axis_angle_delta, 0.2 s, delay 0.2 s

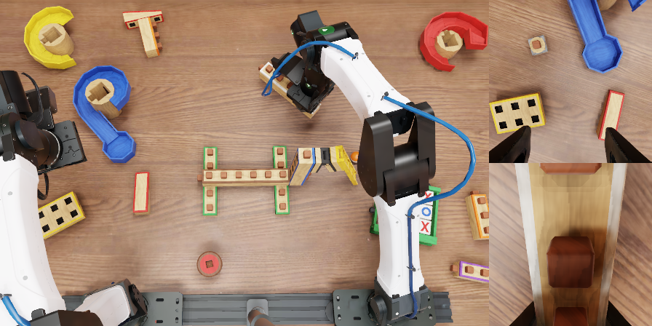R 447 -118 52, 1 0 -100, 74 -67 1, 31. L 273 346 221, 30 8 -95, 30 -95 2, 49. Camera 26 42 910, 31 -2 -95, -1 -100 2

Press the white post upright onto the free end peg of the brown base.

right position: 0.1 3.2 1.3; rotation: 0.00 -0.06 1.00 20.8; gripper: 0.0
left position: 0.0 0.0 0.0; rotation: -0.26 -0.33 -0.91 0.1; gripper: 5.0
